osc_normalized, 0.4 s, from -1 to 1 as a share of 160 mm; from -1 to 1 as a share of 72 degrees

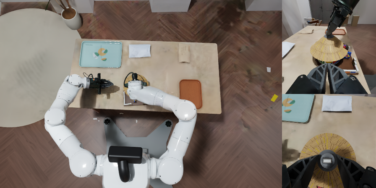R 517 1 161, 48 5 -87, 11 -99 0, 36. L 502 171 152, 10 -90 -42, -99 -12 0, 0. Camera 112 -71 1398, 26 2 -97, 5 -100 -1

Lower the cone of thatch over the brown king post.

[0.001, -0.002, 0.001, 0.000, 0.002, -0.002, 0.11, 0.000, 0.000, 0.000, 0.000, 0.000, 0.000, 1.00]
